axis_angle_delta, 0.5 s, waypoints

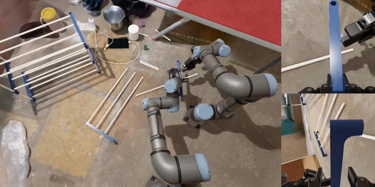R 269 -515 209, 43 82 -37, -36 -22 -91, 46. L 247 -433 202, -8 -58 -81, -76 -48 42, 20. Camera 245 115 1383, 16 -25 -96, -85 -53 0

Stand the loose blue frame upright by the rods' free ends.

right position: -1.3 -2.5 1.0; rotation: -0.41 0.32 0.85 0.3; gripper: 4.6
left position: 0.0 0.0 0.1; rotation: -0.72 -0.69 -0.02 0.1; gripper: 0.0
